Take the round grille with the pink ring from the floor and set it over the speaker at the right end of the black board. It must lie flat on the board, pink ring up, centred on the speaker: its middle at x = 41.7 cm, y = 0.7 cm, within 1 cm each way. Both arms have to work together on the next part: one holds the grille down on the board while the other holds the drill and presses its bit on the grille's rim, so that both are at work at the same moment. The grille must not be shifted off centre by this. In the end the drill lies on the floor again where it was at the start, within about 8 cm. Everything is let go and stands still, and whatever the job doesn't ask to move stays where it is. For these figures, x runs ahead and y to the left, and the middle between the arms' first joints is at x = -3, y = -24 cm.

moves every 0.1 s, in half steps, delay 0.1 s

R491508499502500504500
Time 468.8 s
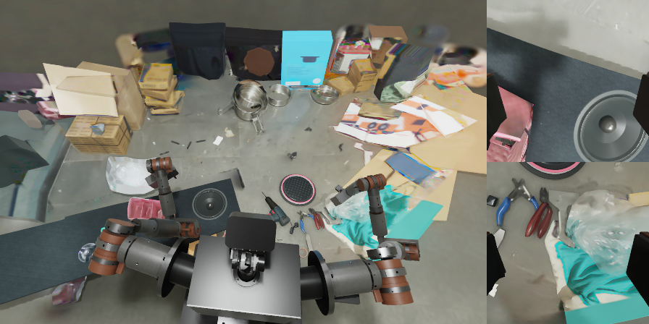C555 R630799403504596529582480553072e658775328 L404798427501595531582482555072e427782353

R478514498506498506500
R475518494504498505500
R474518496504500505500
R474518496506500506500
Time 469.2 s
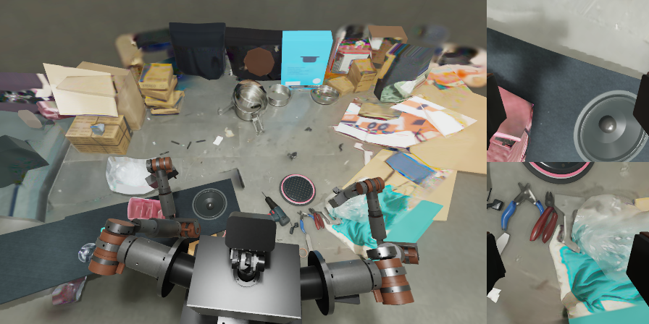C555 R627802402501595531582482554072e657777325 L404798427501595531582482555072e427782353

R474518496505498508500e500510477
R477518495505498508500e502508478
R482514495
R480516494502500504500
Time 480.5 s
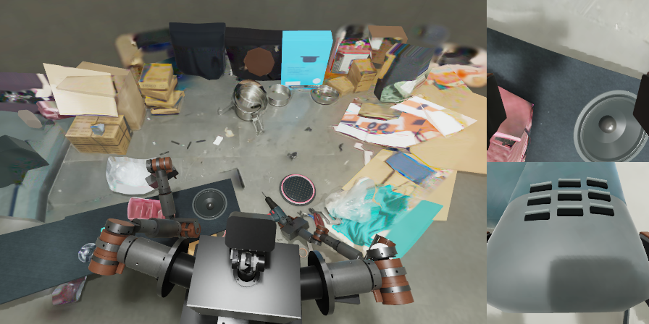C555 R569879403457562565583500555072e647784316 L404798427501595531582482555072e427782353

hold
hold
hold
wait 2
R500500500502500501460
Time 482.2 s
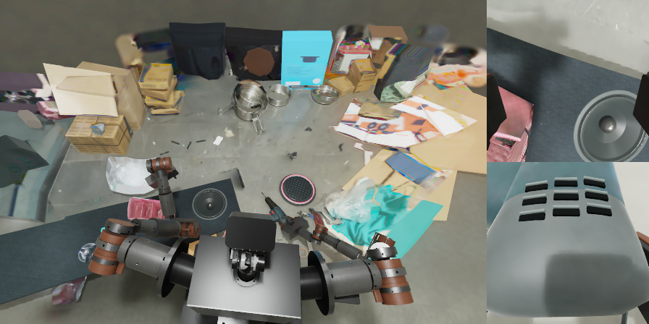C555 R569878403458565564583499556063e648782319 L404798427501595531582482555072e427782353

R500470504492500495490
R498470503492498495490
R498476503492500497490
R498476506495500497490
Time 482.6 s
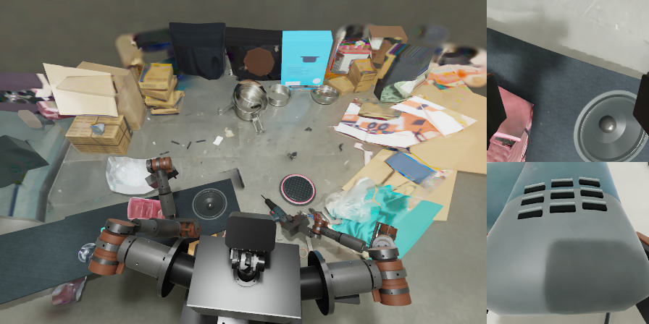C555 R569873402462572558583499556062e653776328 L404798427501595531582482555072e427782353

R498474506493500496490
R495470508493500496490
R494470510493500496490
R495470508493500496490
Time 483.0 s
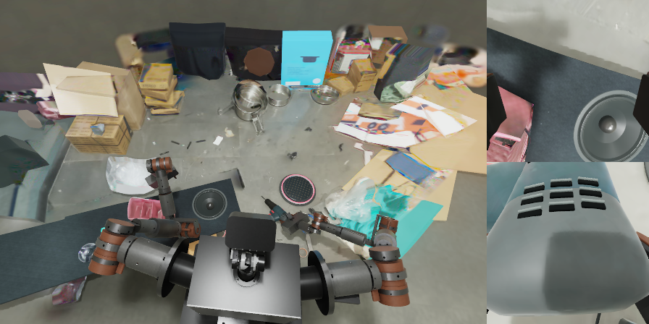C555 R569868403464576554583499556062e655771335 L404798427501595531582482555072e427782353

R496470510493500496490
R496480507
R496480510497502498490
R496476507493502496490
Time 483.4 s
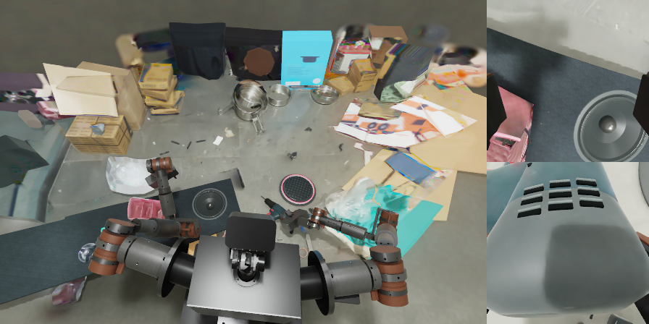C555 R569863404467580550582499557062e655767340 L404798427501595531582482555072e427782353

R494472510492502497490
R493470512493500496490
R494470510495500497490
R494470510494500498490e497490512
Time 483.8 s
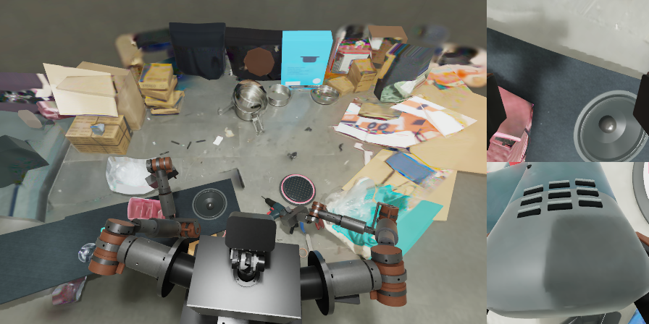C555 R568858405470584546583499556062e655763345 L404798427501595531582482555072e427782353

R495476508495500497490
R494476510497502498490
R493474512495502497490
R491472514495502497490
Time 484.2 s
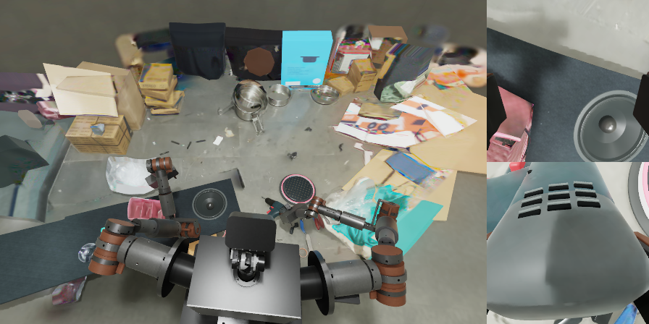C555 R567853407473586542583498556062e654761348 L404798427501595531582482555072e427782353

R491470511496500500490
R493472512494500498490
R494472513495502497490
R493472512497502498490
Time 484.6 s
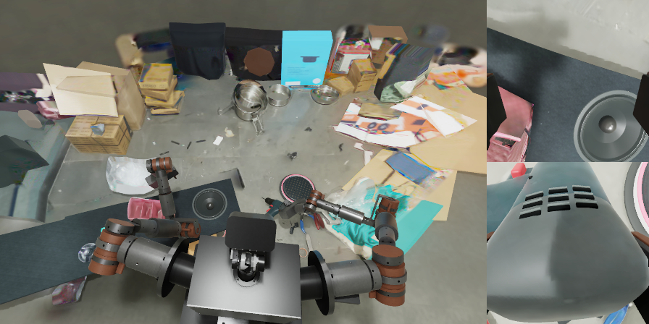C555 R566847409475589538583499556062e652758352 L404798427501595531582482555072e427782353

R493480507
R492480509497500498490
R494476510495500497490
R491472514497500498490
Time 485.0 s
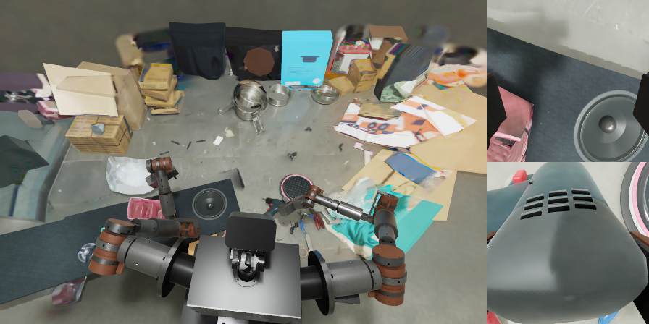C555 R565843410477591536583499556062e651755355 L404798427501595531582482555072e427782353

R493472512497500498490
R491472511497502498490
R493472512495502497490
R493472512
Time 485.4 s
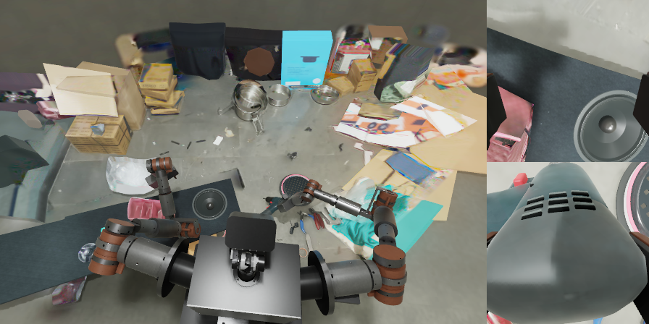C555 R563837412480592532583499556062e648752359 L404798427501595531582482555072e427782353

R493476512498500499490e491498506
R494478510497500498490
R492476509494502498490
R493472512495502497490
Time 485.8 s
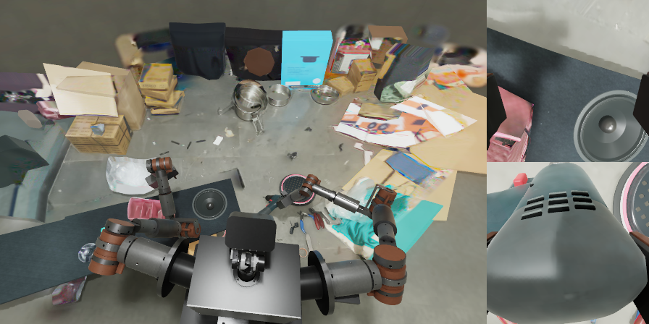C555 R562832414481594529583499556062e646751361 L404798427501595531582482555072e427782353

R491472514
R493472512497500498490
R494472510
R490472512497500498490
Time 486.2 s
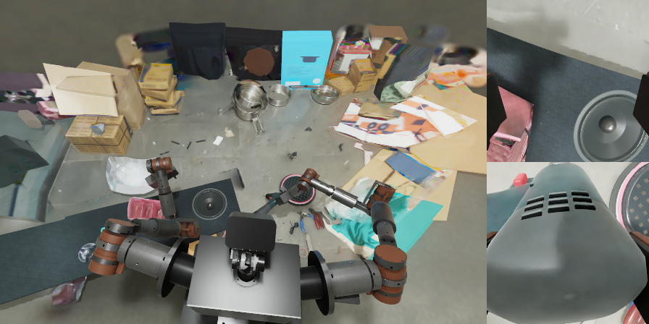C555 R561826417484595526583499556062e643748365 L404798427501595531582482555072e427782353

R495480508
R497480512497500498490
R500478514496502495490
R499474516498502496490
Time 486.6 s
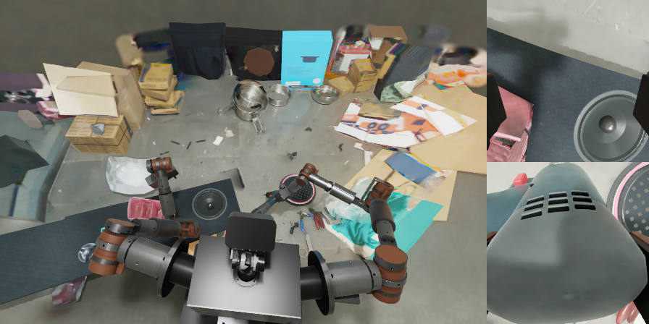C555 R561822419487596523583498556062e640745368 L404798427501595531582482555072e427782353

R499472516498500496490
R501474517496500495490
R500478514
R505482515499500494490
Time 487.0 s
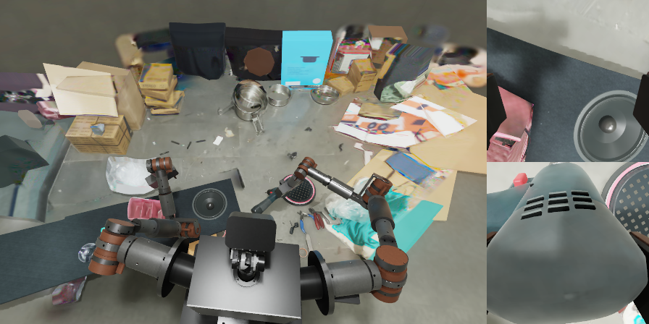C555 R561818421490597521583497556062e637742370 L404798427501595531582482555072e427782353

R512484519498500492490e483494508
R513482520500502493490e484494507
R512484519500502493490
R512484519498500492490
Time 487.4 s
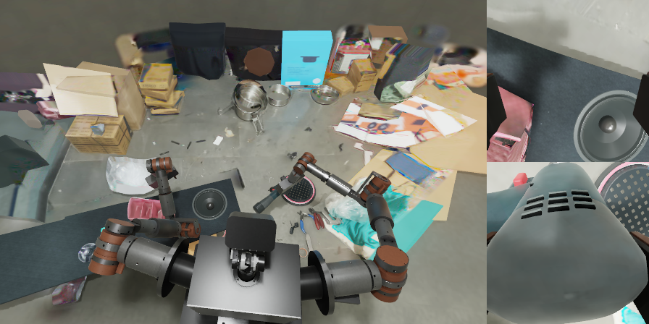C555 R564814425496598519582493556062e634740372 L404798427501595531582482555072e427782353

R514490518500500493490
R519496519502500494490
R522496518501500491490
R522496518501500491490
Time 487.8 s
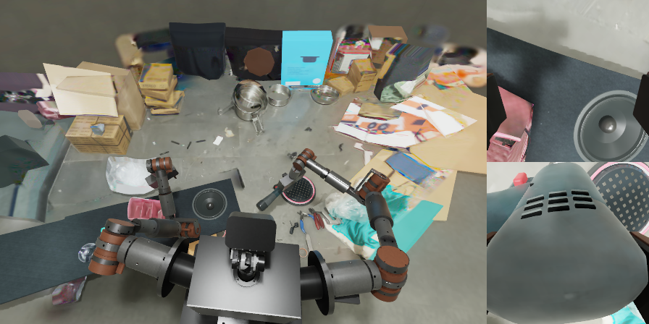C555 R569813429503598519582487556062e632737373 L404798427501595531582482555072e427782353

R520496517500500493490
R522498518500500493490
R513498513
R512500510503502495490
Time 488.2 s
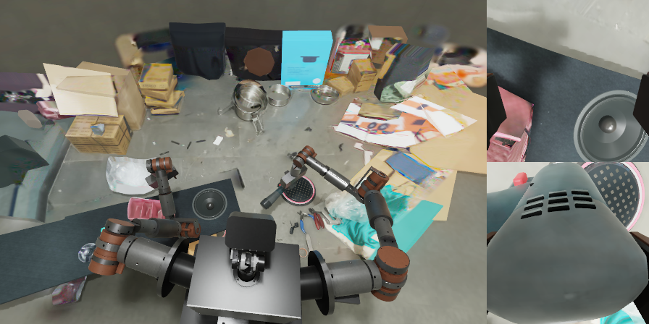C555 R572813432507598519581483557062e631736374 L404798427501595531582482555072e427782353

R520502513503500492490
R524502515500500493490
R523502517502500494490
R523502517503500492490
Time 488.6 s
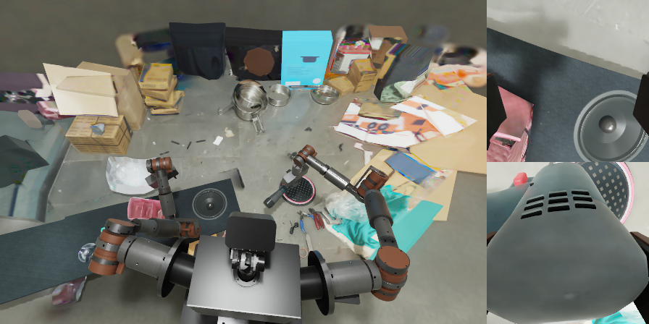C555 R577813435512597520580479557062e630735375 L404798427501595531582482555072e427782353

R522502514503500492490
R521502516503500492490
R518502513
R518500513500500496490
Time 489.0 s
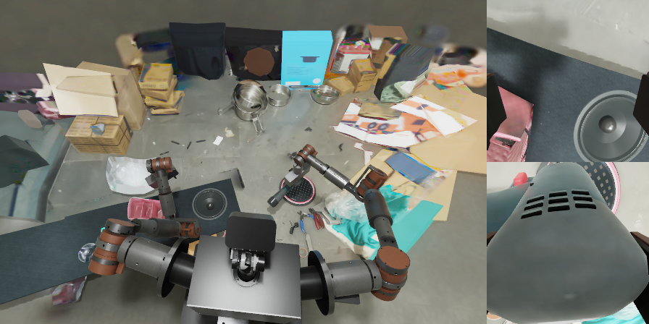C555 R582814438517596522578473556062e629734375 L404798427501595531582482555072e427782353

R522502514503500492490
R524502515503502492490
R523502517500500493490
R523502517501500491490
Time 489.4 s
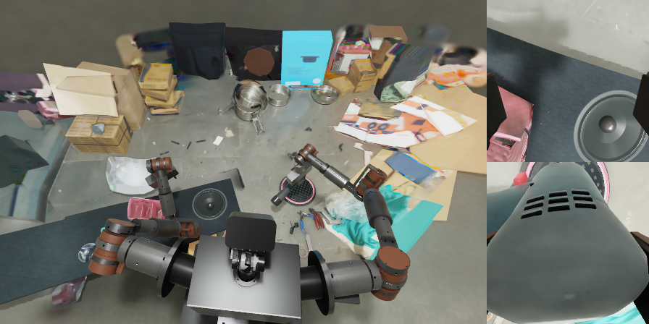C555 R586815441522595522577469556062e629734376 L404798427501595531582482555072e427782353

R521502516503500492490e494506498
R521502516502500494490e497508498
R517504511500500496490
R517502511502500494490
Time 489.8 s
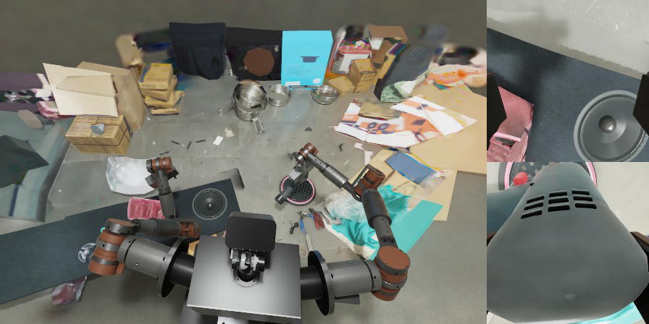C555 R592816445528593523575464556062e627734376 L404798427501595531582482555072e427782353

R520502513503500492490
R523502517503500492490
R523502517502500494490
R524502515502500494490
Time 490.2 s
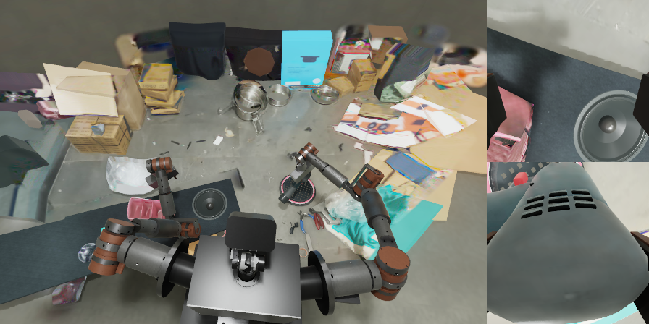C555 R596816447532591524573460556062e626734376 L404798427501595531582482555072e427782353

R524502515503500492490
R521502516503500492490
R516502512502500494490
R514500511500500496490
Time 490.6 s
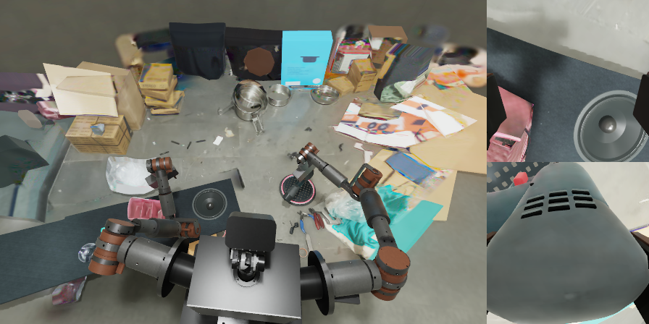C555 R601817450537589526570455555062e625734376 L404798427501595531582482555072e427782353

R515500510500500496490
R515500510502500494490
R512502510
R511502509500500496490
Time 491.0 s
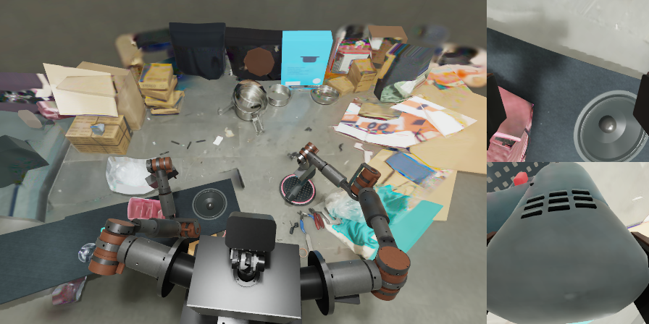C555 R604818452541588526568452555062e623733377 L404798427501595531582482555072e427782353

R512500507
R507500507502500497490
R507500507
R507500507
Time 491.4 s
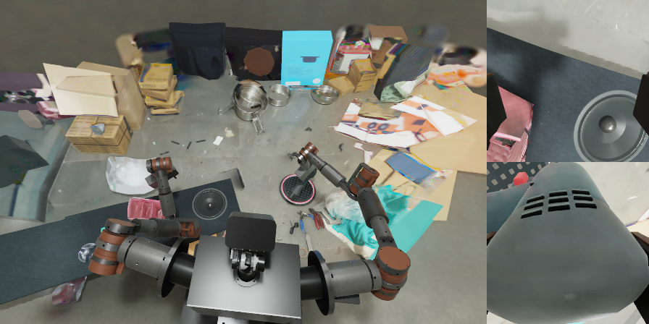C555 R606818454543586527567450555062e622733377 L404798427501595531582482555072e427782353

R508500505499500497490
R507498504
R504498505501500498490
R507500504
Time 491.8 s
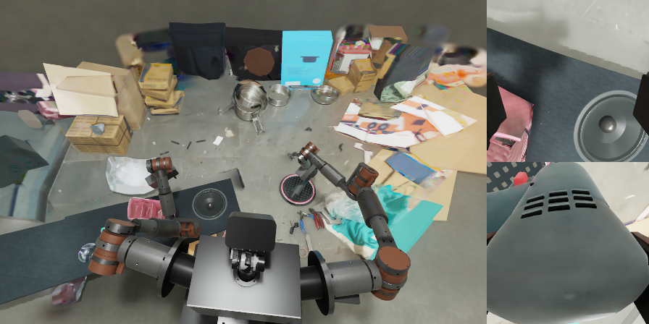C555 R608818455544586527566449555062e621733377 L404798427501595531582482555072e427782353

R505500503501500498490
R504498505
R505500503
R503500502501500498490
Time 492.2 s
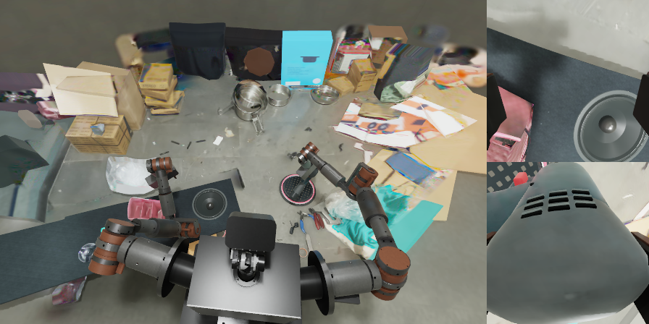C555 R609818455545585527566448555062e621733377 L404798427501595531582482555072e427782353

R502498504
R504498505
R504498505501500498490
R505500503
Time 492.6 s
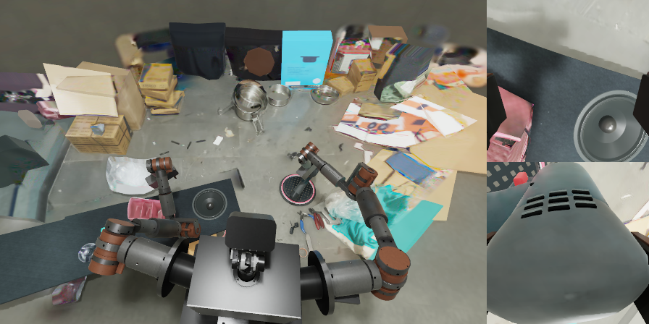C555 R610818456546585527565447554062e621733377 L404798427501595531582482555072e427782353

R503500502
R503500502499500497490
R504498505
hold
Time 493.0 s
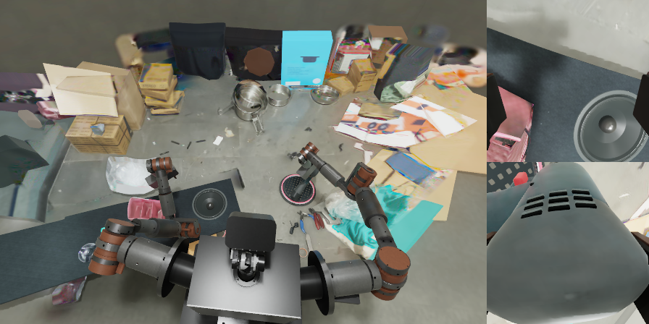C555 R611819457547584527564446555062e620733377 L404798427501595531582482555072e427782353

hold
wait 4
R499512497500506500490
R500524496498512499490
R499528494498514499490
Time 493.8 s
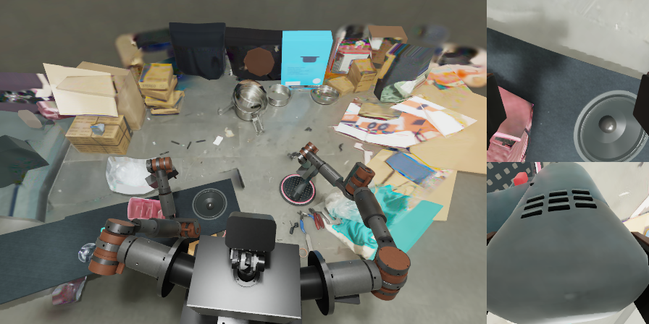C555 R611820457548584526566446553062e617733377 L404798427501595531582482555072e427782353

R499524494498512499490
R499526494498508499490
R495528497
R495528497500502500490
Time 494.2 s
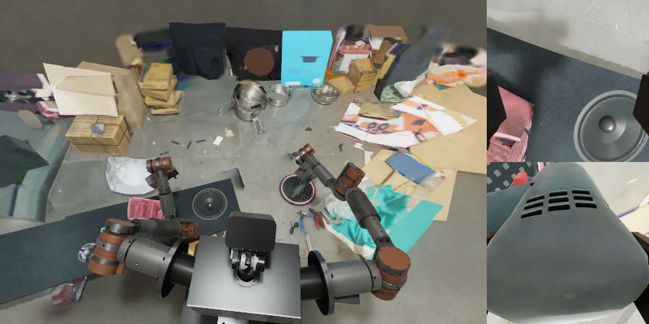C555 R611826456551584521569446548062e607734377 L404798427501595531582482555072e427782353

R498516496
R493514493500502500490
R492522495
R492518495e448490496
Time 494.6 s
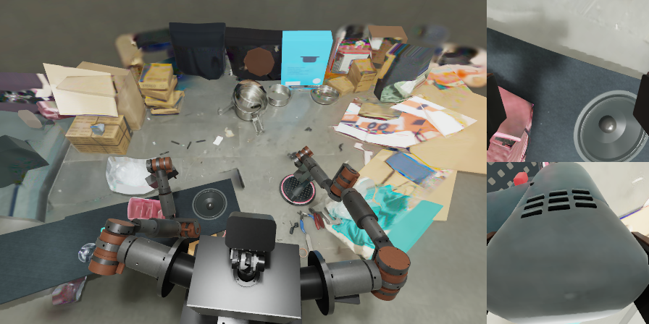C555 R610830455551583521570446547062e601735376 L404798427501595531582482555072e427782353

R488512490498502499490e458492495
R486502496
R472508485
R474502486497498501490
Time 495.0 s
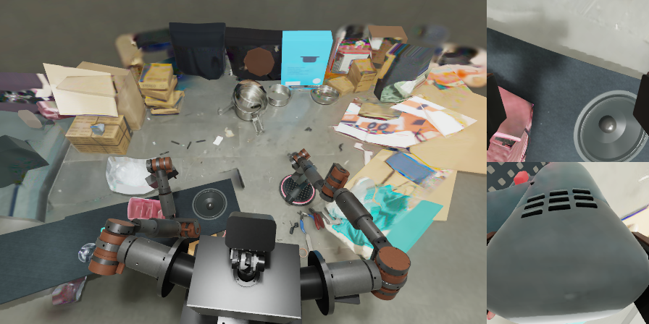C555 R607833454551583520570446546062e593734375 L404798427501595531582482555072e427782353

R480502490e533522500
R485500490498494499490e537526497
R478502486497494501490
R477502488497494501490
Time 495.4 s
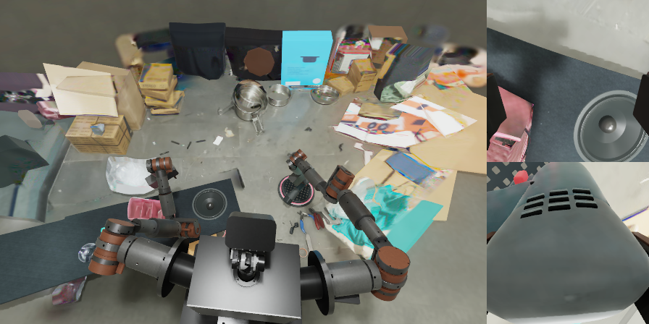C555 R602832451551583521569445548062e599737375 L404798427501595531582482555072e427782353

R484502492499494502490
R484500492499492502490e524512499
R479500489497488501490
R474500488497488501490
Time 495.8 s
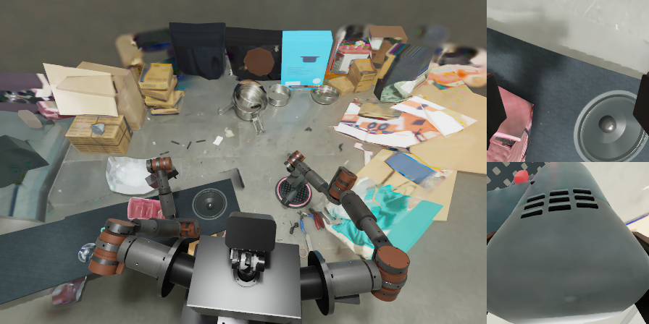C555 R598832450549584523567446552062e602739375 L404798427501595531582482555072e427782353

R476500490497488501490
R482500491499492502490
R483500489499492502490
R481500488497490501490
